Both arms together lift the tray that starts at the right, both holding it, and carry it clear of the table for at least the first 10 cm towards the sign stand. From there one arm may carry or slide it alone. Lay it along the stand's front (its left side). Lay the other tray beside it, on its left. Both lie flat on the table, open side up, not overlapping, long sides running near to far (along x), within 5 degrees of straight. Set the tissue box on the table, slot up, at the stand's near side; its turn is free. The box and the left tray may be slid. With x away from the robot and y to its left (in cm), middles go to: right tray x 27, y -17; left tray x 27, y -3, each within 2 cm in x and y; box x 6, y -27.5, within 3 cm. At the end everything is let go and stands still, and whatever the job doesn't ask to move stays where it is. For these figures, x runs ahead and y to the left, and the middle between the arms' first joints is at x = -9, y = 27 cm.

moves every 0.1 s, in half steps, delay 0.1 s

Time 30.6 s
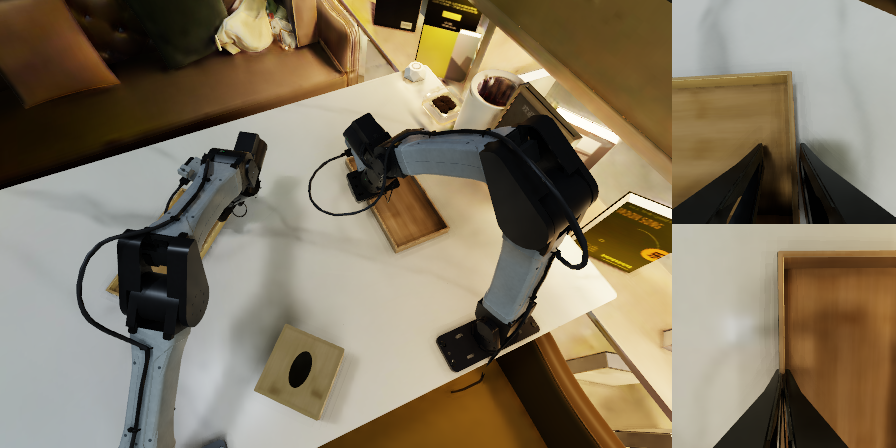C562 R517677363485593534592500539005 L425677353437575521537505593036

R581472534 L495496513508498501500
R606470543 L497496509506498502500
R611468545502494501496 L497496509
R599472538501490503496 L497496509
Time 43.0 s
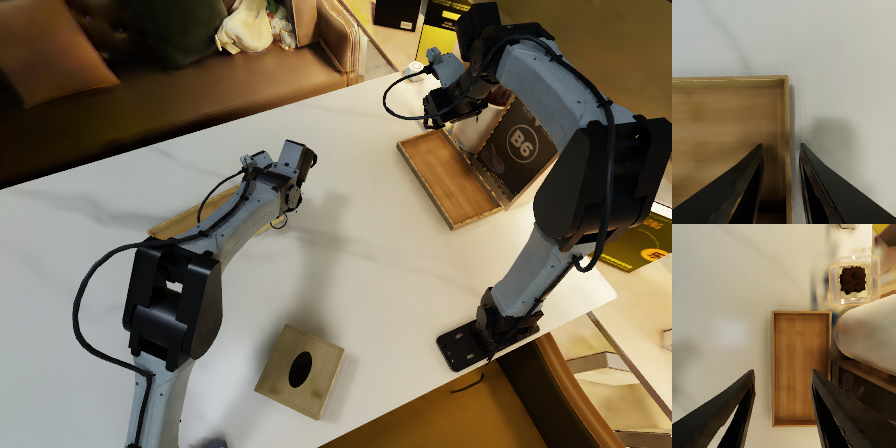C562 R554639382485592536592499540054 L460675356465580548582502557035

L516516503
L516514503
L516514503
L516514503
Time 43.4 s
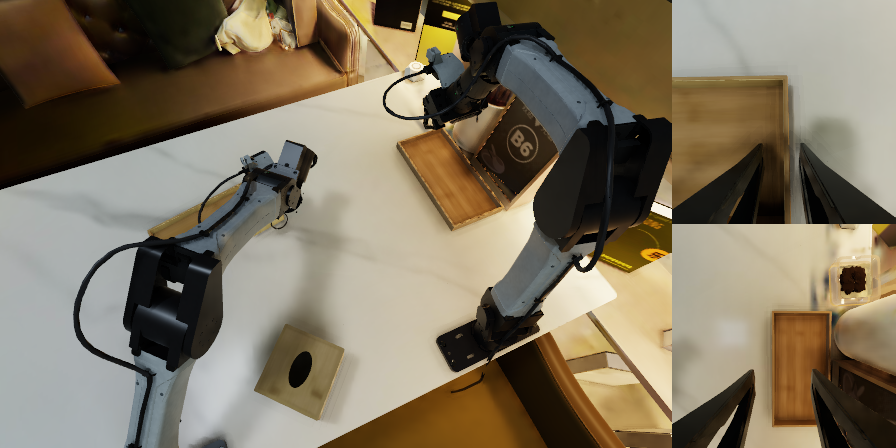C562 R554639382485592536592499540054 L460675356465580549582502557035

L516512503
L516512503
L516510503
L516510503
L516510503
L516510503
L515510501
L515506501
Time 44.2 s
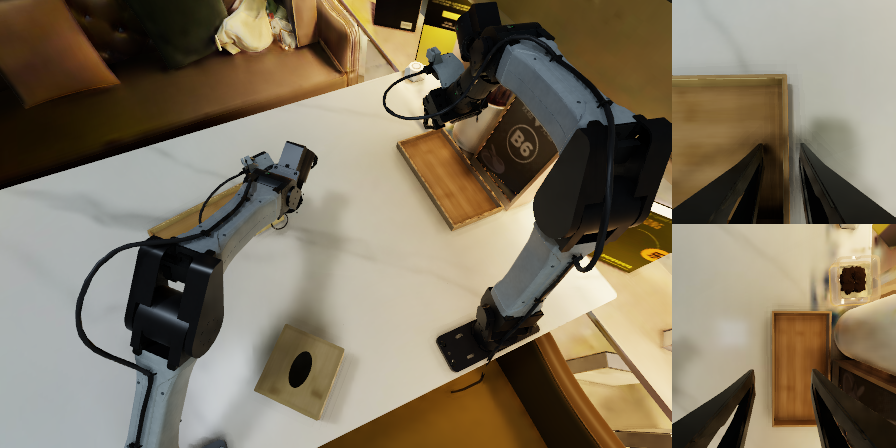C562 R554639382485592536592499540054 L460676356465580549582501557035

L513504500
L511502499
L509504499
L509504499
L509504499
L509504499
L509504499
L509502499499502497464
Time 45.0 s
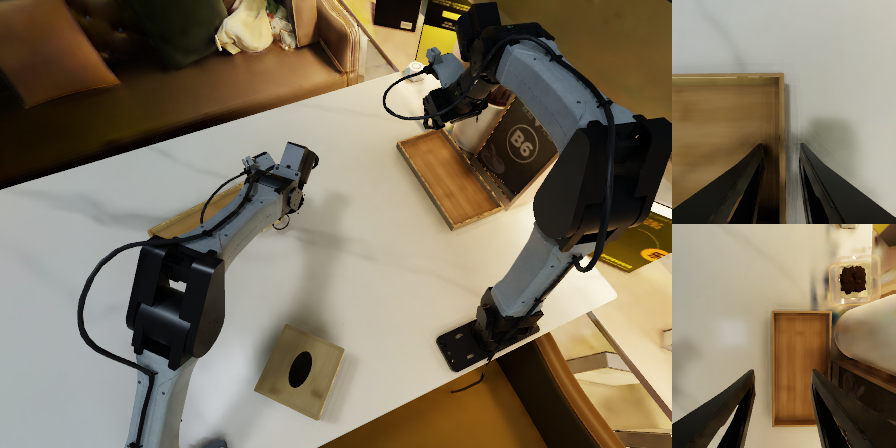C562 R554639382485592536592499540054 L461676356466580549582501557035

L509502499499502497464
L509502499499502497486
L509502499
L507502498
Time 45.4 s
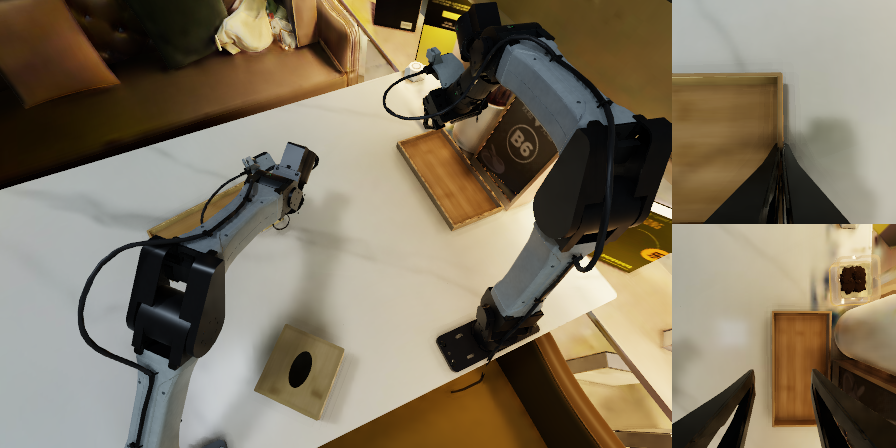C562 R554639382485592536592499540054 L461676356466580549582500557005

L507502498
L517500495496508499496
L526498492494512500496
L556488496499524497496
L587478500501534496496
L614474495501544496496
L624470490504550495496
L620470484504554495496
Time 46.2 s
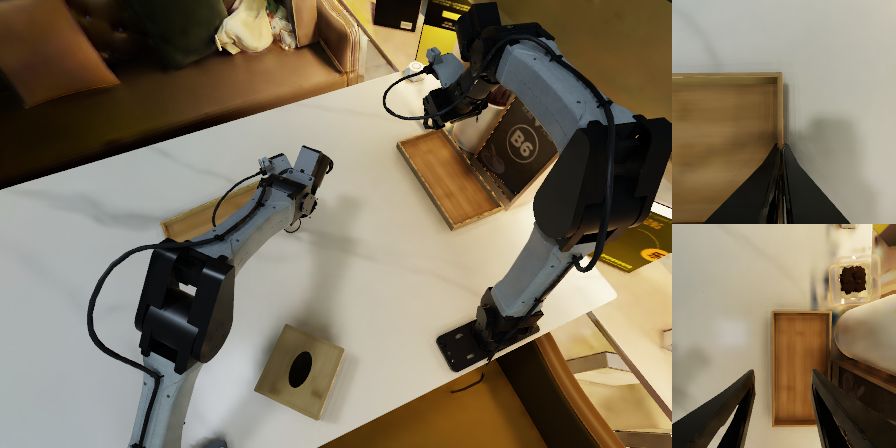C562 R554639382485592536592499540054 L474676355474580554590500544005

L613468478504556495496
L613466467504562495496
L621466457502568494496
L624466448502576494496
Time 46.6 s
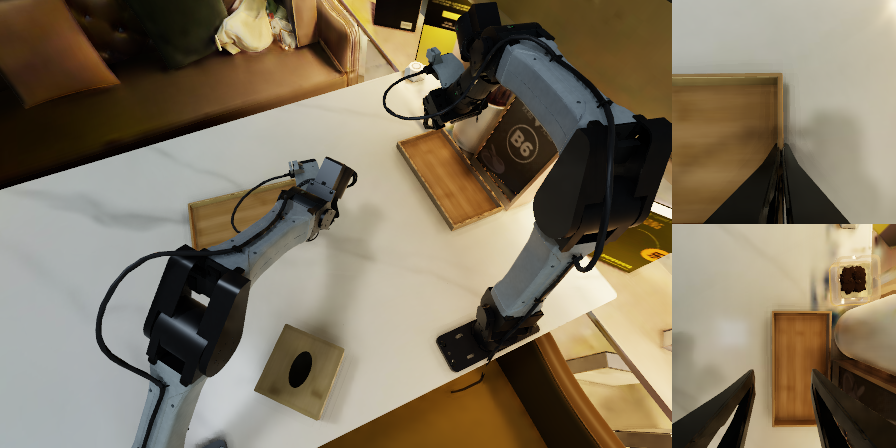C562 R554639382485592536592499540054 L487676351486579560597500522005

L624464441502580494496
L620464434501588496496
L617464426501592496496
L612466416499598497496
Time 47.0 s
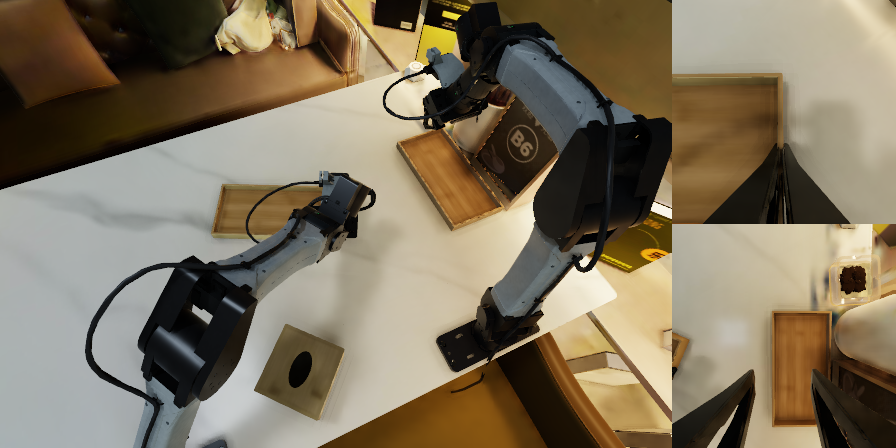C562 R554639382485592536592499540054 L502676343507580560599500488005

L608468408499604497496
L597472402498608499496
L587476397496610499496
L573482394492610499496
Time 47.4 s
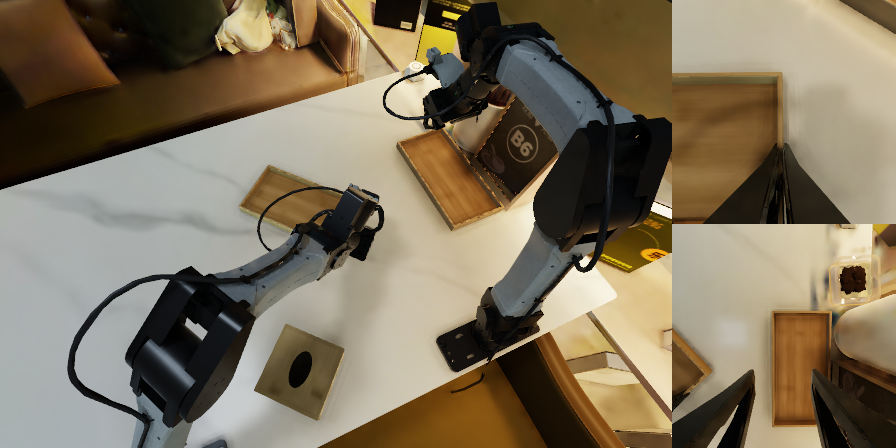C562 R554639382485592536592499540054 L513676332530581550585500448005

L565488391489608501496
L563486410487596500496
L563486427485586499496
L576486459487566500496
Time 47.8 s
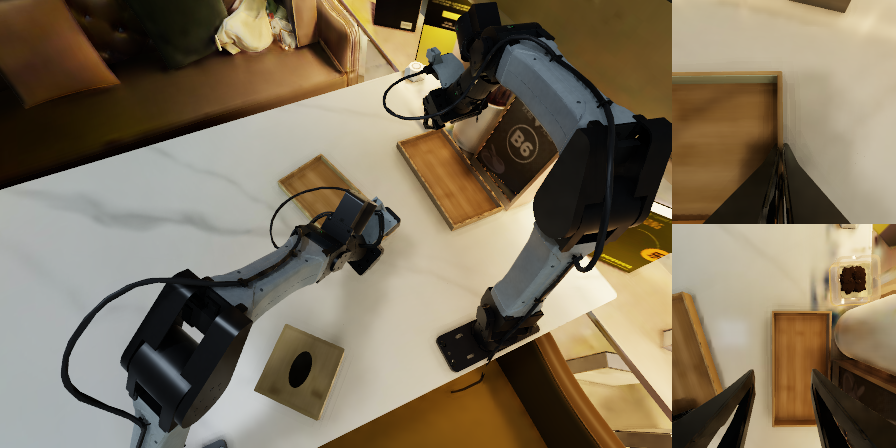C562 R554639382485592536592499540054 L520676324545583532558500418005

L588490484491548497496
L589496493491530497496
L582500495488520498496
L574502494487514500496
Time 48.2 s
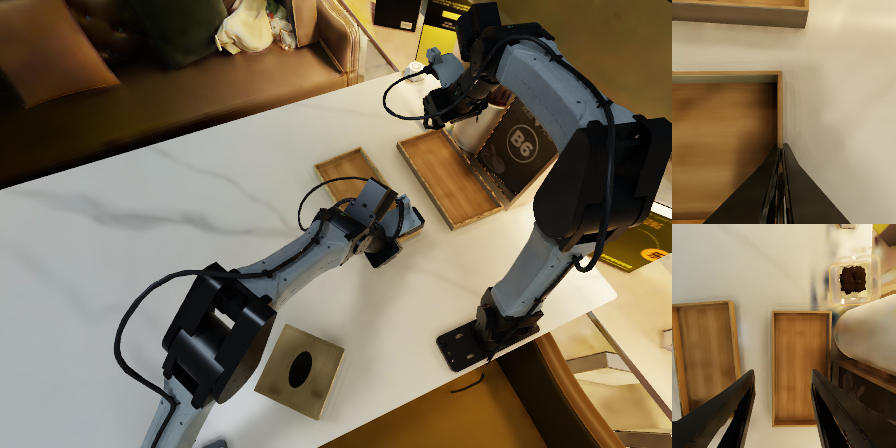C562 R554639382485592536592499540054 L534676328550583526545500411005

L566504493487512500496
L560504493490510499496
L557504494492510497496
L552500497496510494496
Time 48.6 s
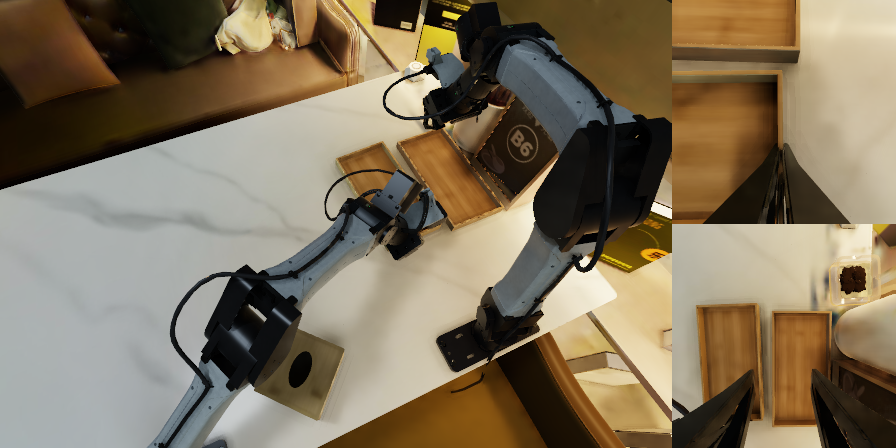C562 R554639382485592536592499540054 L544676332551582525543500410005

L547496499498512493496
L530496491498510495496
L521496488495510496496
L512498483495508496496
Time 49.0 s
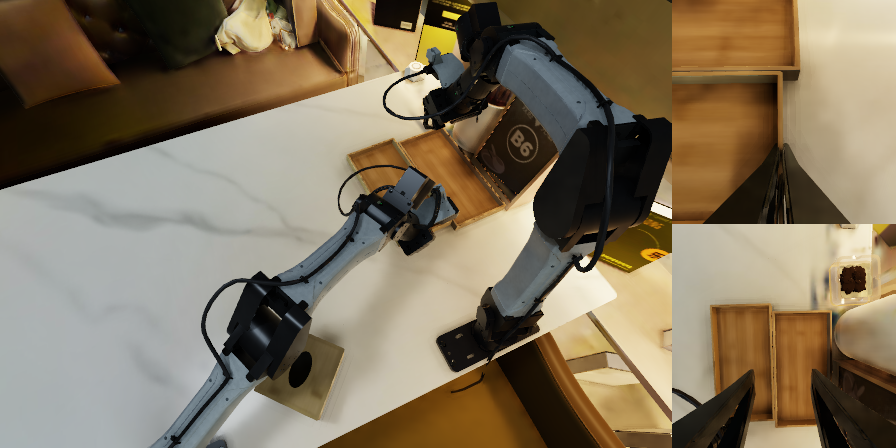C562 R554639382485592536592499540054 L548676333553581525542501409005

L512496483495508496496
L512498483495508496496
L512498483495510496496
L512496483495510496496
L512496483495510496496
L512496483495508496496
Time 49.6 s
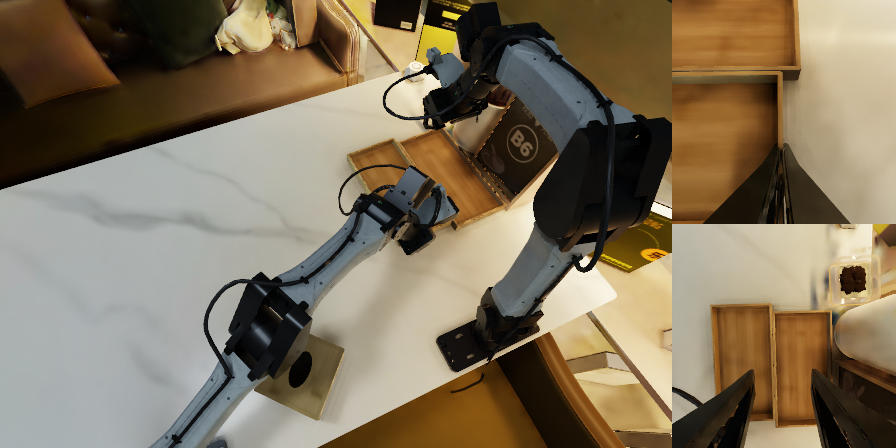C562 R554639382485592536592499540054 L548676334552581525542501409005

L510496482495508496496
L510496482495508496496
L510496482495510496496
L513498481495510496496
L510496482495510496496
L511496481495508496496
L510496482495508496496
L510498482495508496496
L511498481495510496496
L511498481495510496496
L510496482495510496496
L510498482495508496496
L513496481495508496496
L510498482495508496496
L510498482495510496496
L510498482495510496496
L513492475495510496496
L514488467495508496496
L514492465495508496496
L516496461495510496496
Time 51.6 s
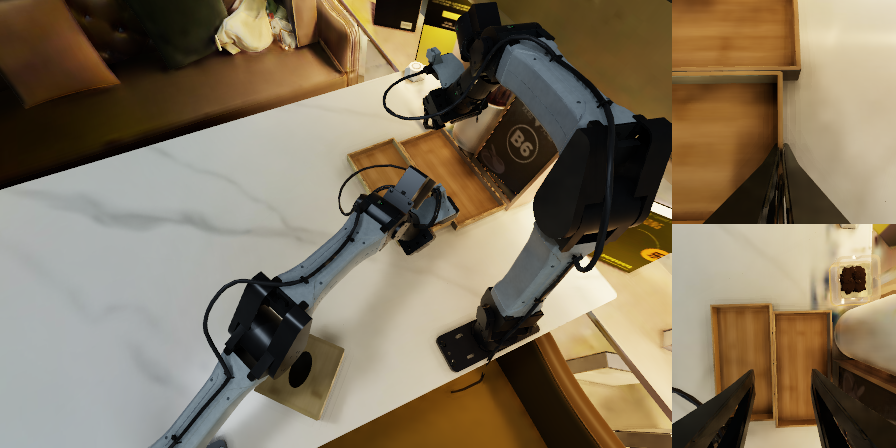C562 R554639382485592536592499540054 L548676333553581526543501409005

L515496463494510498496
L516496465494510498496
L514498465494510498496
L514498465494510498496
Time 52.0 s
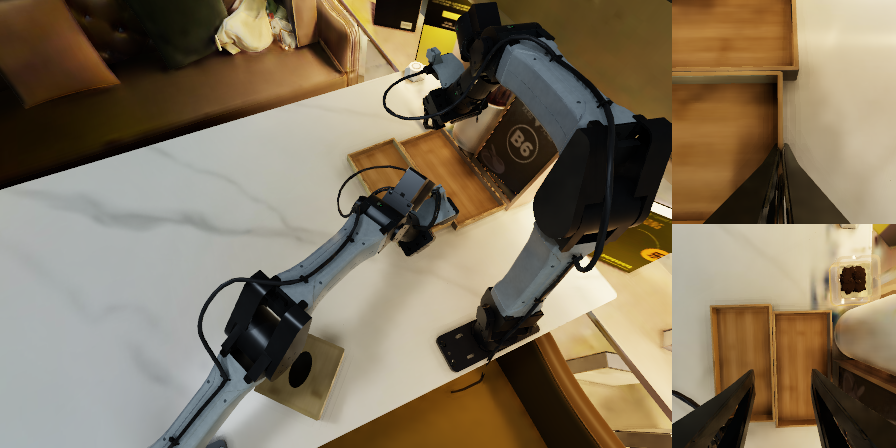C562 R554639382485592536592499540054 L548676333553581526542501409005

L514498465494510498496
L514498465494510500496
L514498465494510500496
L514498465492510499496
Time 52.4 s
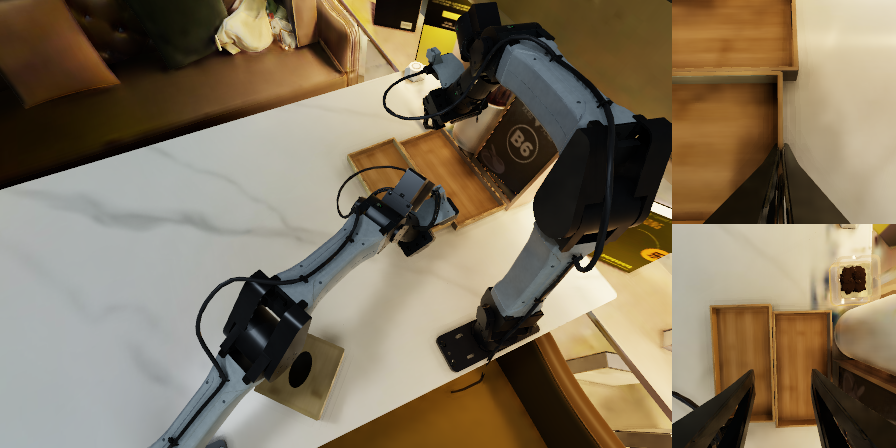C562 R554639382485592536592499540054 L548676333554580526542501409005

L516488467494510500496
L516480467494510500496
L517476470494510500496
L517472474494508498496
L514476484497508497496
L511484487498506495496
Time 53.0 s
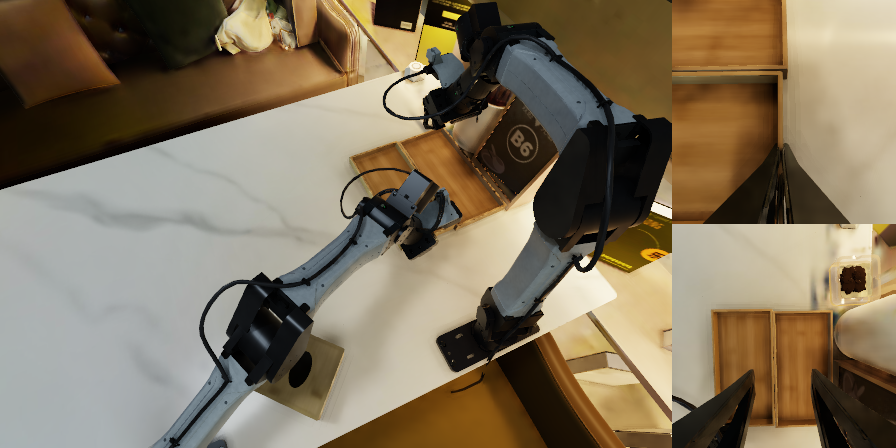C562 R554639382485592536592499540054 L549676331552582524541500409005

L512490489498506495496
L512492489498506495496
L512490489498506495496
L512490489498506495496
L512490489498506495496
L512490489498506495496
L512490489498506495496
L510490489498506495496
L510490489498506495496
L510492489498506495496
L510490489498506495496
L510492489498506495496
L510492489498506495496
L510492489498506495496
L510492489498506495496
L510492489498506495496
L510492489498506495496
L510492491498506495496
L508492490497506497496
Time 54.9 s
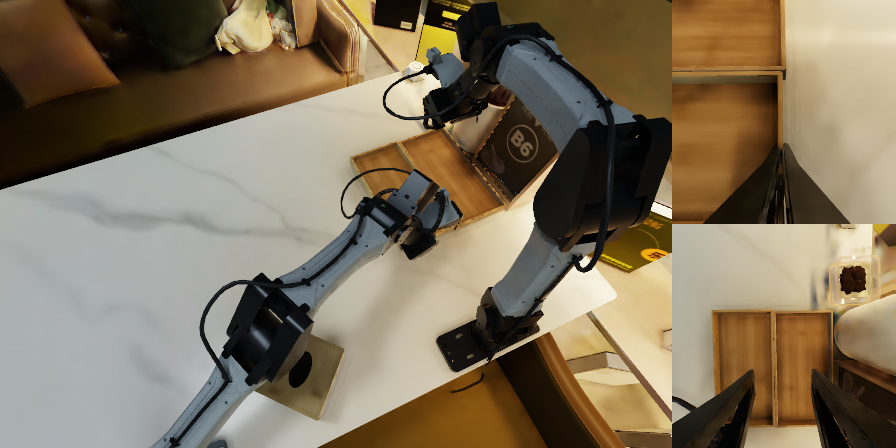C562 R554639382485592536592499540054 L550676330553581523541499409005

L507494492
L505494493
L504494495
L504494495
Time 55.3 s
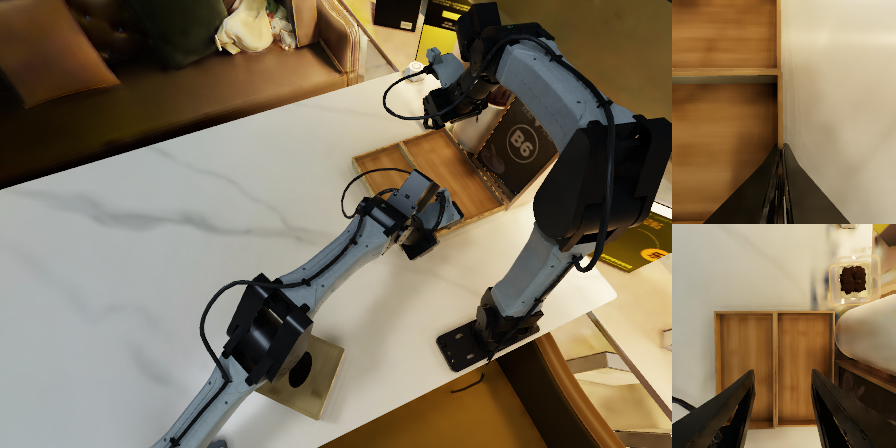C562 R554639382485592536592499540054 L550675330554581523540499408005

L504496495
L503496497
L503498497
L503496497500502500540
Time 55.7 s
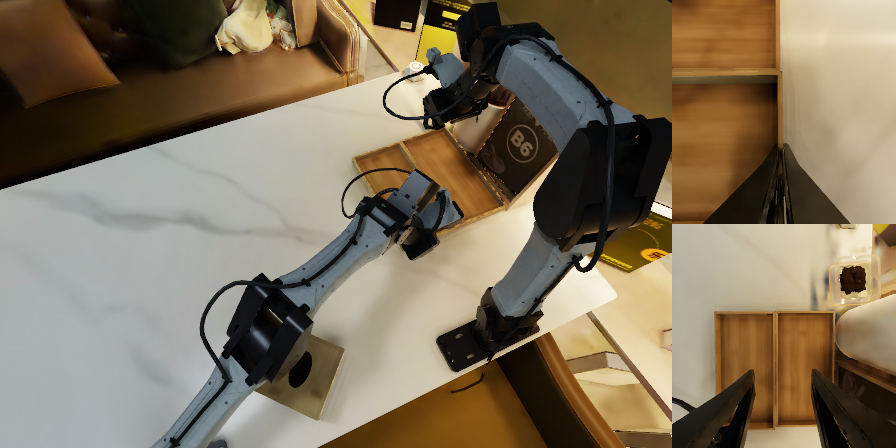C562 R554639382485592536592499540054 L550675330554581522540499408005

L503498497500502500540
L500498500500500500526
L495498507
L488500515503496503500
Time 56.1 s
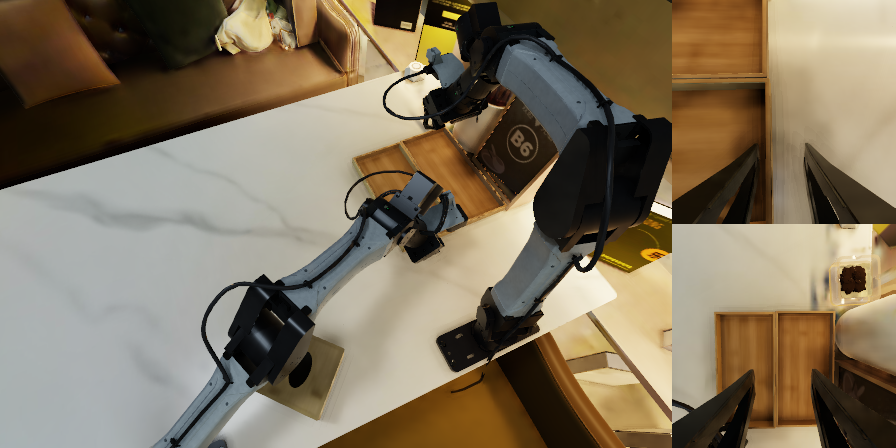C562 R554639382485592536592499540054 L552675327557580519537496407043

L486500516505494504500
L482486515505494504500
L478472514505494504500
L467438510505494504500
L458406505505494504500
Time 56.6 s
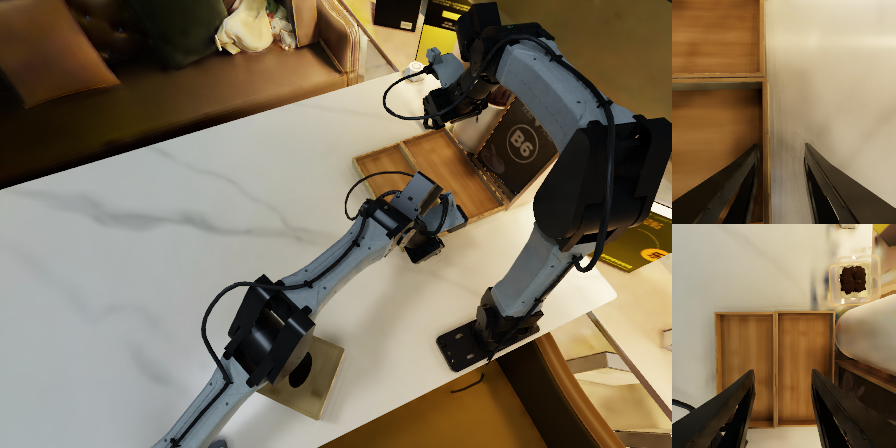C562 R554639382485592536592499540054 L552675327556581518537495407043

L446374503505494504500
L440346502508494503500
R490500480498490499500 L400346501510492501500
R478500461498482499500 L360360502509488503500
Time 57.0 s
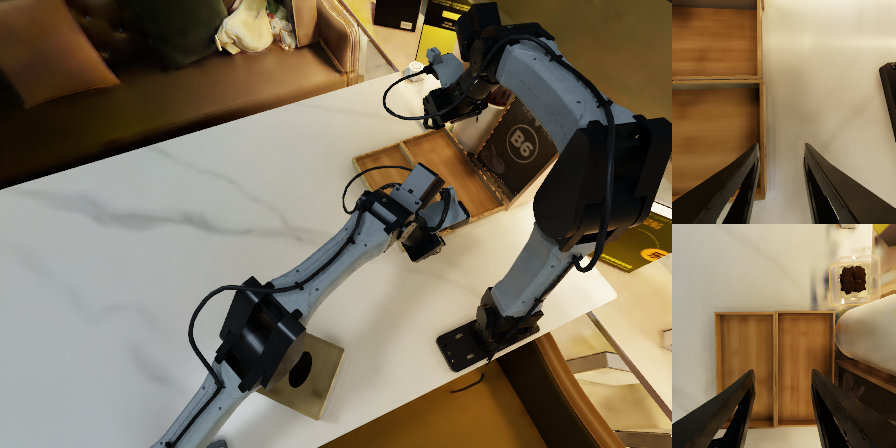C562 R554639382485592536592499540054 L549663323556581516536494407043

R454500414496462499500 L316384506507484505500
R432490379498442499500 L308396522513482500500
R413482354498428499500 L307422526515482501500
R410482344496422499500 L313442522515484501500
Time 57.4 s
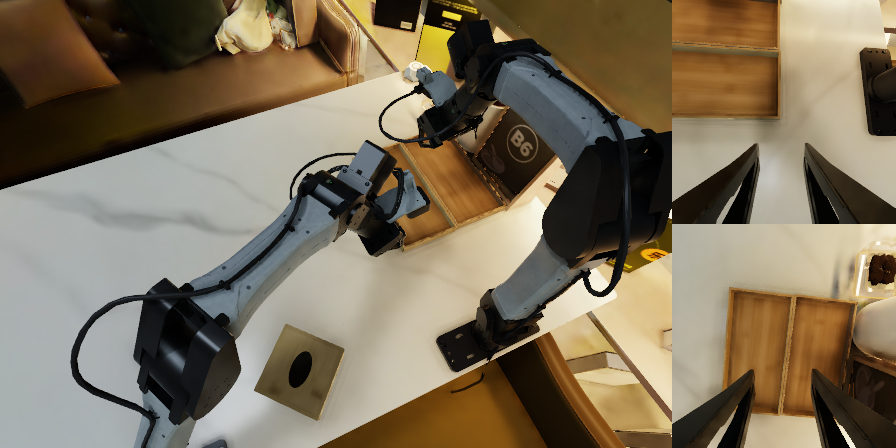C562 R546640367479593530581499558054 L520651321552584517544492410043

R415494335493422495500 L317456521516488501500
R419504330490420492500 L317460521516490501500
R422506327489422490500 L315462521516490503500
R426504328489422490500 L316464517516490503500
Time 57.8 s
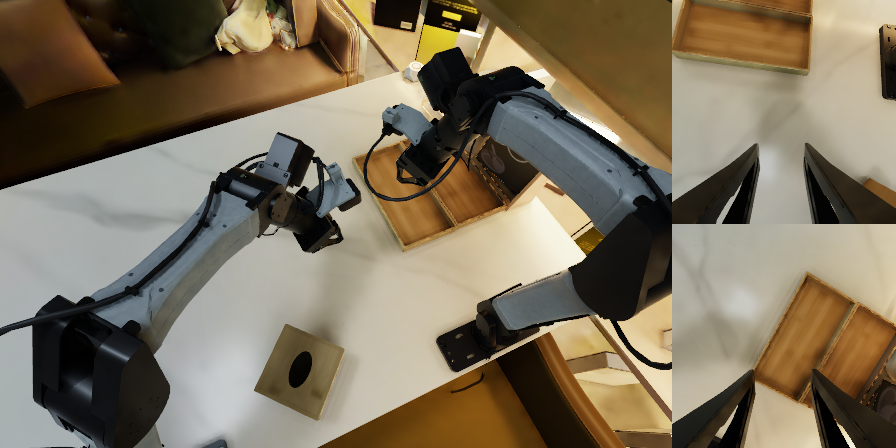C562 R531639343471594520552497586054 L491649323550584522551492414043

R432506330489424490500 L315470508513492506500
R438506330489428488500 L314476499508492507500
R440508331490428486500 L321480491504494508500
R443506334493430485500 L331486480501496509500
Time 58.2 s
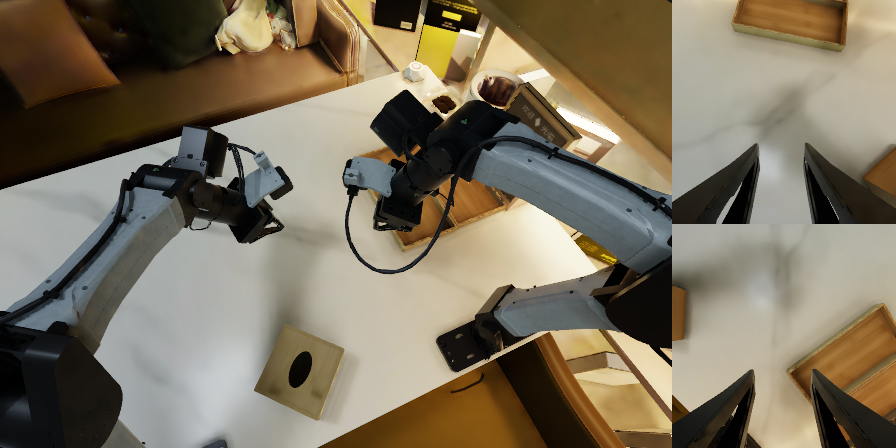C562 R515639317469595506512498599054 L463647328548583530558496418043

R448508338495432483500 L361486473499498508500
R450508345500436483500 L387484471499500508500
R447508355502438482500 L421482473498502506500
R440504363504440482500 L442480478
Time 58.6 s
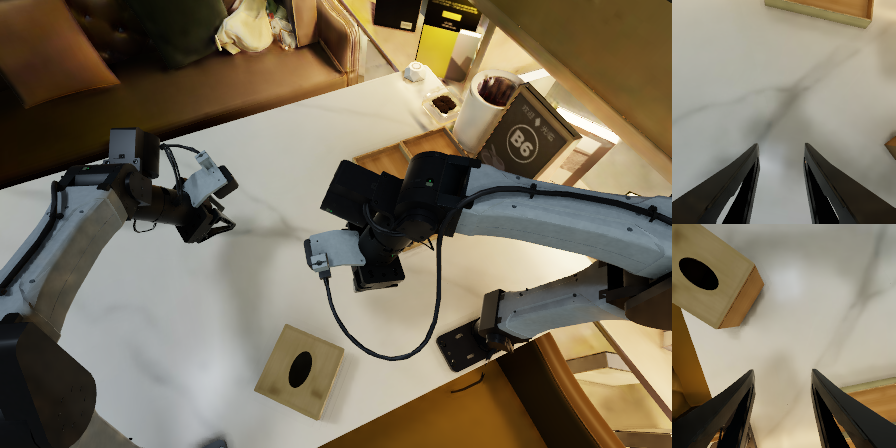C562 R504641289474596492470500595054 L444648327546583531560497420043

R434504367507440486500 L462478482
R434508367509438486500 L473480486
R431520368509436486500 L479486486
R429528374511432487500 L479486486498496506500
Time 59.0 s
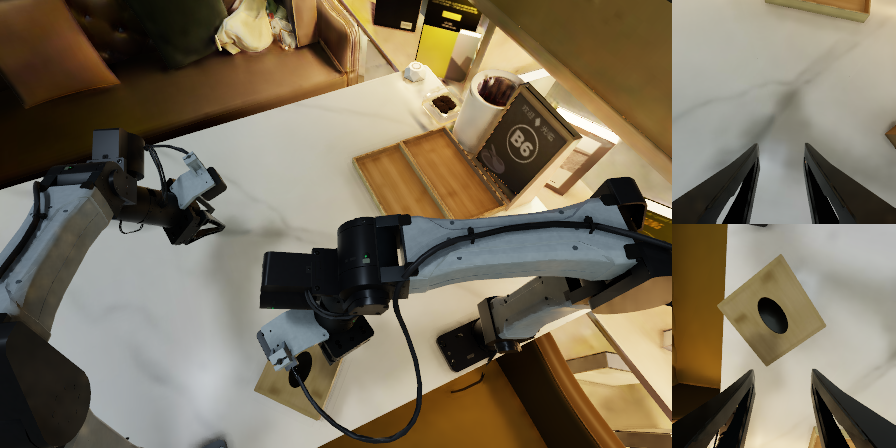C562 R491642265481597485439501579054 L442647326547583530558497419043

R433536388513434487500 L480486491499496504500
R438540398513436487500 L482488492499496504500
R453536420512446489500 L482488492499496504500
R467534438512452489500 L484488492499496504500
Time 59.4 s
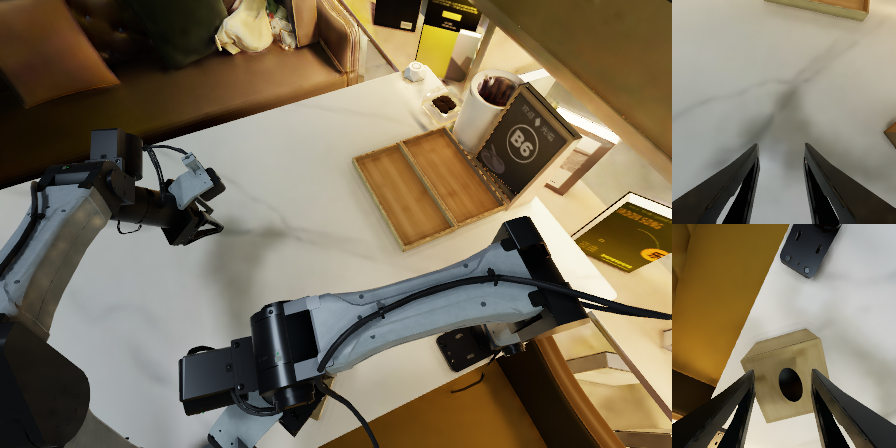C562 R476648245488598483417500556054 L442647326547583530558497419043

R487526459512464489500 L484486492501496504500
R497518473512472489500 L484488492501496504500
R510514489510482489500 L484488492501496504500
R515512499510488491500 L484486492501496504500
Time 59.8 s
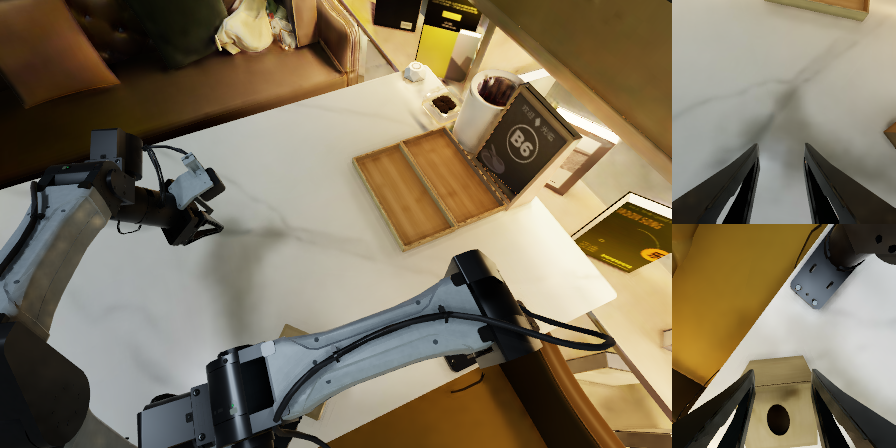C562 R472650239490598483411499545054 L442647326547583530558497419043

R518512504508492490500 L484488492501496504500
R518512504508494490500 L484488492501496504500
R518512504508494490500 L484486492501496504500
R518512504508494490500 L484488492501496504500
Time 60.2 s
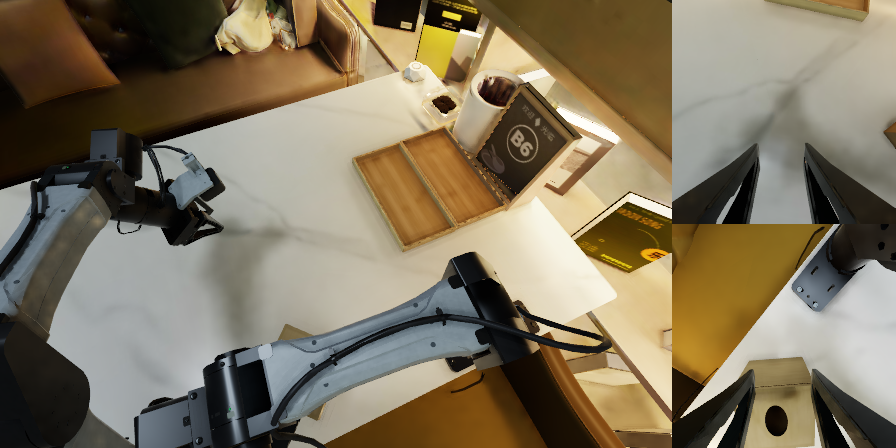C562 R472650239490598484410498543054 L442647326547583530558497419043

R518512504508494490500 L484488492501496504500
R518512504508496490500 L484486492501496504500
R518512504508496490500 L484488492501496504500
R518512504508496490500 L484486492501496504500
R518512504508496490500 L484488492501496504500
R518512504508496490500 L484488492501496504500
R518512504508496490500 L484488492501496504500
R516512501508496490500 L484488492
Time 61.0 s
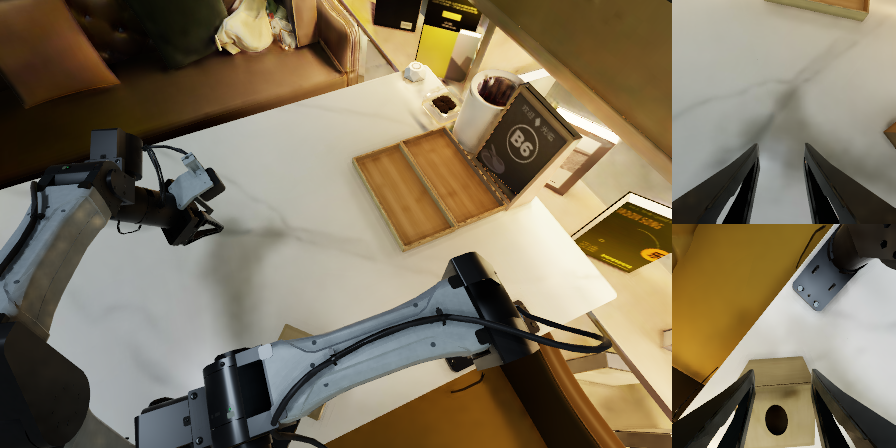C562 R473651240492598485410499543054 L442647326547583530558497419043

R511510499505496491500 L484488492501496504500
R504506499504498495500 L484488492
L488488492
L492490493
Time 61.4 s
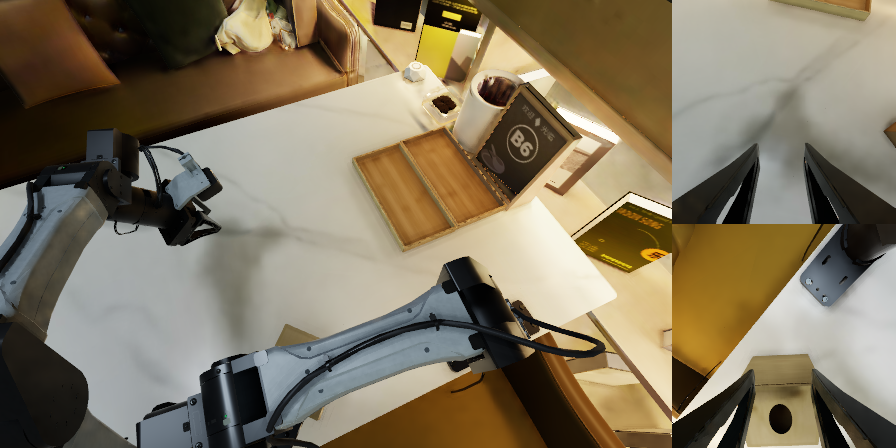C562 R474652240495599487409501542054 L440646326546583531559497419043

L496492494
L495494496
L495494496
L495494496
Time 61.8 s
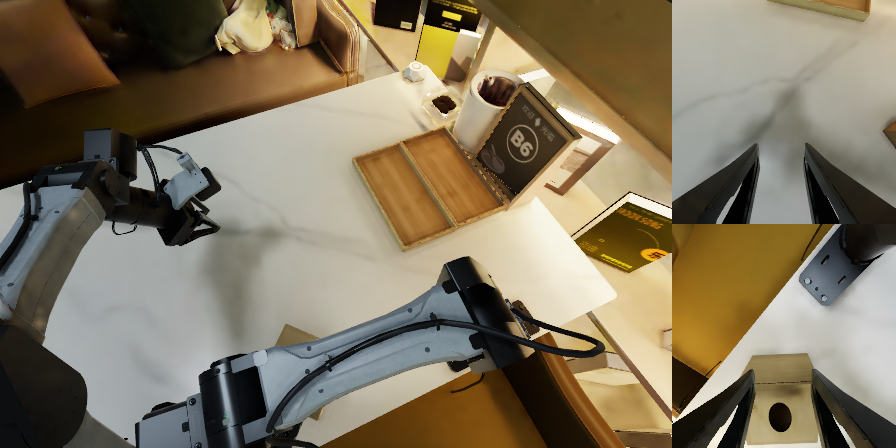C562 R474652240495599487409501542054 L440646325546583531559497419043

L495494496
L495494496
L495494496
L494496498
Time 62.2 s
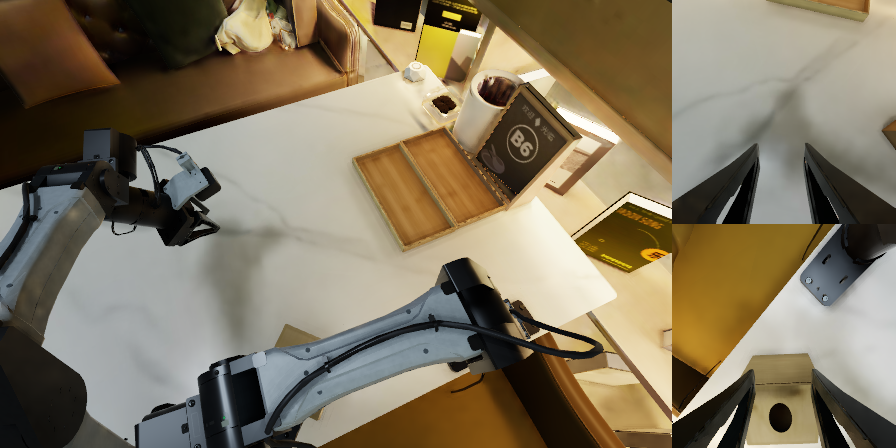C562 R474652240495599487409501542054 L440645325546583531559497419043

L496500499
L496502501
L497504501
hold
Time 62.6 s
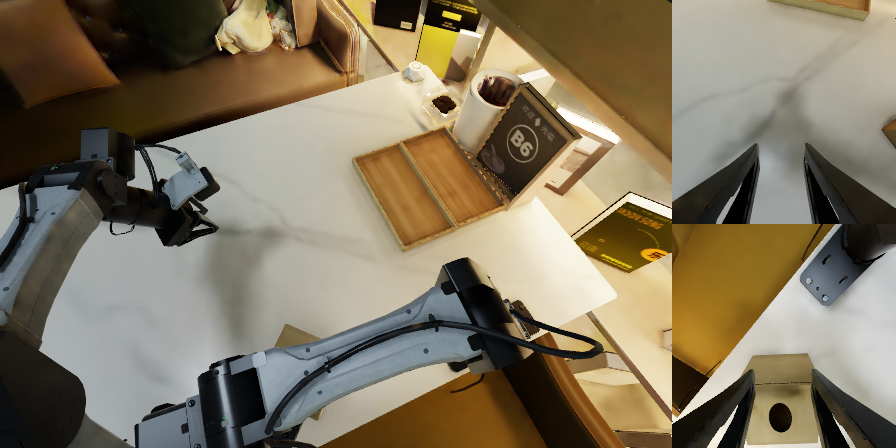C562 R474652240495599487409501542054 L440645325545584531559498420043

R490510503504502506500
R478520507511506510500
R482548504517506506500
R489576502521506501500
R496600494521506495500
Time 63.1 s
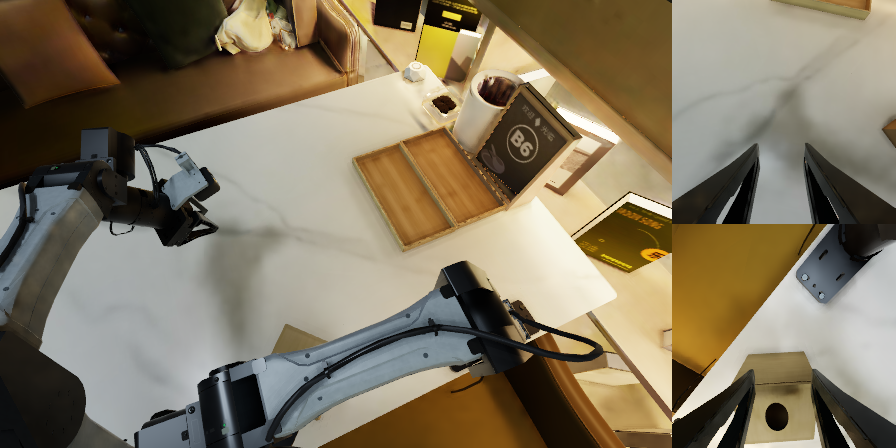C562 R474655240494600494409497541054 L440645325545584531559498420043

R499608491519504494500
R506586506512512496500
R515566524510520497500
R516538552507532498500
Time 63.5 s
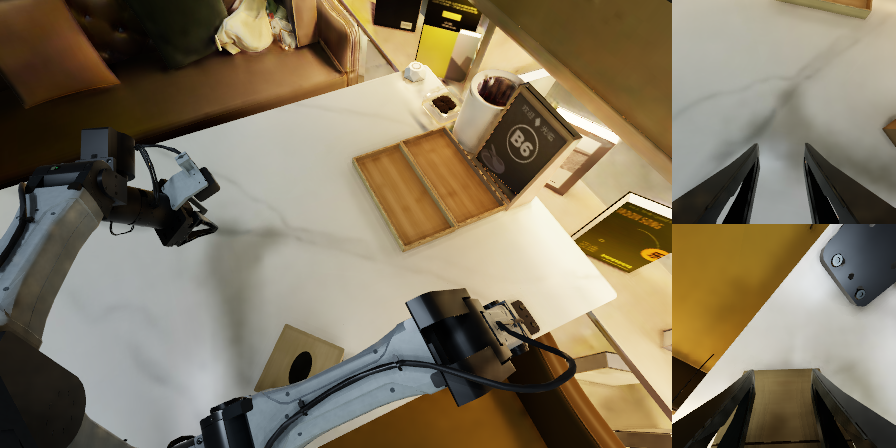C562 R477670239502600503409501542054 L440645325545584531559498420043

R512518568504542499500
R507502585504550501500
R502490598505556504500
R505480601506558506500
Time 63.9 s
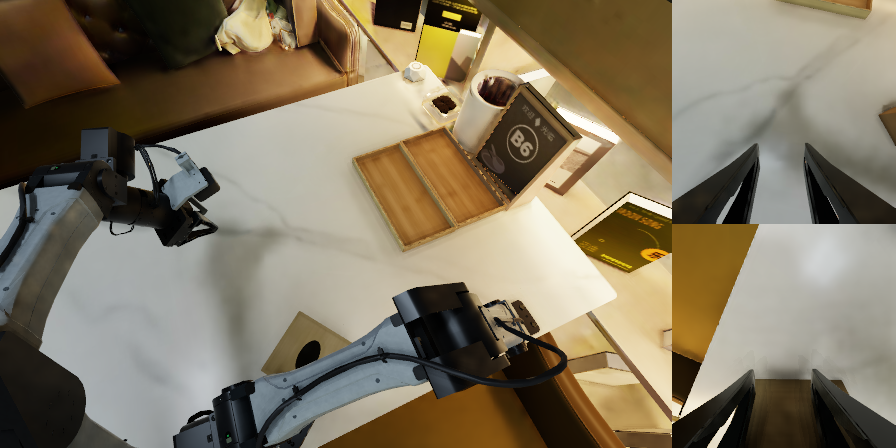C562 R480676250509599506418504558054 L440645325545584531559498420043

R512476599506558508500
R524476601508556507500
R534480605508556507500
R544482606508552507500
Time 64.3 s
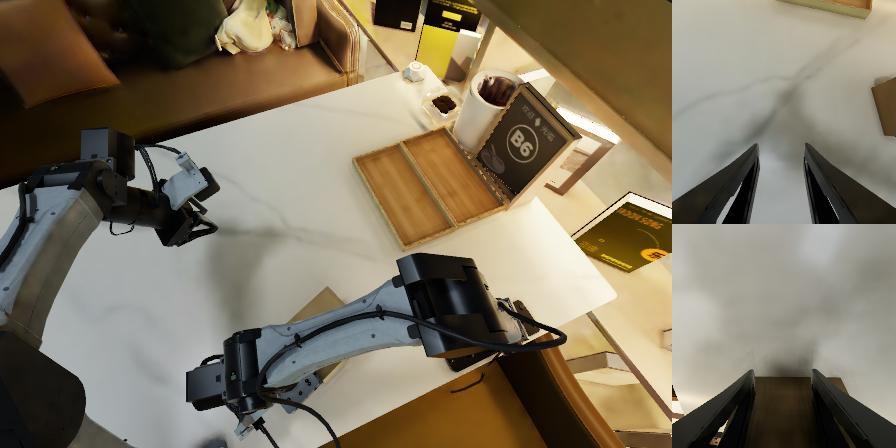C562 R484676264513599507436503577054 L440645325545584531559498420043

R554484606509548505500
R565484599507536505500
R572486591507526505500
R582486581508518503500
